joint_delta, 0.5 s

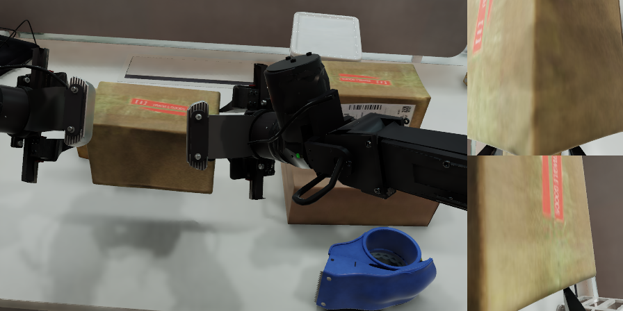R joints 42 96 72 -3 1 -69, 387 30 195, 67 57 -48, 58 0 81, 45. L joints 4 83 66 -32 38 95, 385 225 191, 54 -58 -61, -74 1 -68, 45. Camera -117 10 623, 73 1 -69, 5 -100 3

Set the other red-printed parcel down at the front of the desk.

R546370314550543519499 L403364315613459417499
